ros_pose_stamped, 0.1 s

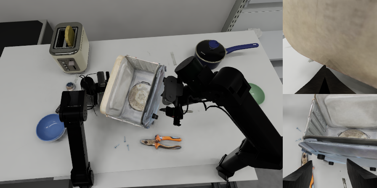R 213 -31 304, 22 54 -81, 97 -22 12, 50. L 456 130 50, 11 -99 -1, -98 -10 -16, 0. Camera -41 53 857, 47 -2 -88, -7 -100 -2
right_pose: {position: {x: 0.2131, y: -0.0308, z: 0.3041}, orientation: {x: -0.734, y: -0.607, z: -0.270, w: 0.143}}
right_gripper: {position: 0.0495}
left_pose: {position: {x: 0.4556, y: 0.1297, z: 0.0496}, orientation: {x: 0.488, y: -0.516, z: 0.560, w: 0.427}}
left_gripper: {position: 0.0000}

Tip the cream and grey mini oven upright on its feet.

right_pose: {position: {x: 0.2170, y: -0.0301, z: 0.3080}, orientation: {x: -0.734, y: -0.602, z: -0.281, w: 0.143}}
right_gripper: {position: 0.0486}
left_pose: {position: {x: 0.4556, y: 0.1296, z: 0.0495}, orientation: {x: 0.488, y: -0.516, z: 0.559, w: 0.427}}
